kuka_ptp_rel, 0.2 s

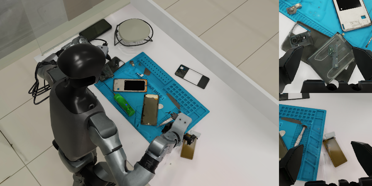R joints 1 -62 -35 -31 73 65 4, 270 -256 145, 73 19 -66, 24 -97 0, 79. L joints -9 55 12 0 -8 25 -71, 253 239 39, 38 -55 -74, -83 -56 0, 81. Camera -201 -585 1284, 33 42 -85, 79 -62 0

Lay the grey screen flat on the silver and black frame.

R: GRIP(79.7)
L: PTP_REL {A1 -9.56, A2 4.29, A3 -9.02, A4 0.11, A5 1.47, A6 2.88, A7 -6.11}
L: GRIP(81.8)
